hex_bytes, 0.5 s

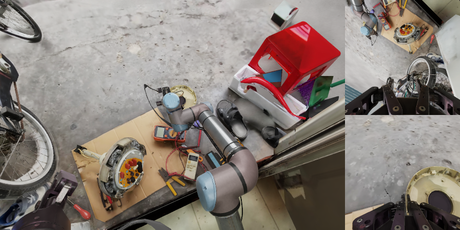R -39 1096 603, -11 88 46, 97 -1 25, 6. L -236 419 31, -42 74 53, -53 27 -80, 57. Camera 1138, 0 91 42, 100 0 0

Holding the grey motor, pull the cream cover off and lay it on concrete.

81480B7F87F780F800AE5800800800800800800599
